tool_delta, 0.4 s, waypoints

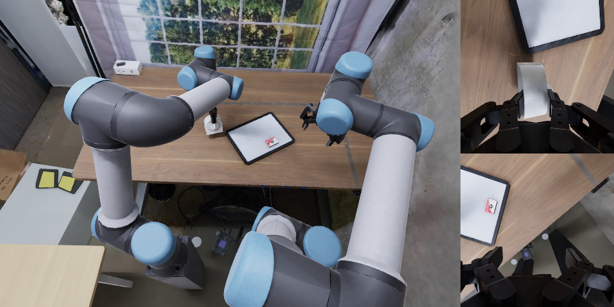R 297 656 475, 2 100 3, 71 1 -70, 85. L -65 856 714, 7 96 -27, 24 -28 -93, 28. Camera 981, 1 85 52, 100 -2 0

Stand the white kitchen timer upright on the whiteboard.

R500500500 L650536526500500500472
